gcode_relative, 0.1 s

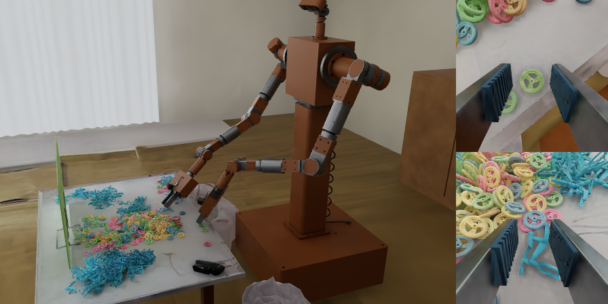R 688 -74 39, 74 17 -65, 10 -98 -14, 28. L 575 105 36, 38 -30 -88, -61 -79 1, 37. Camera 1023 1679 930, -32 -88 -34, -94 34 0

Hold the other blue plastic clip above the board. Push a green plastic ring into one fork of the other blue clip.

T1 G91 G1 X-0.3 Y0.1 Z-2.0 A0.0 B0.0 C0.0 S28.4
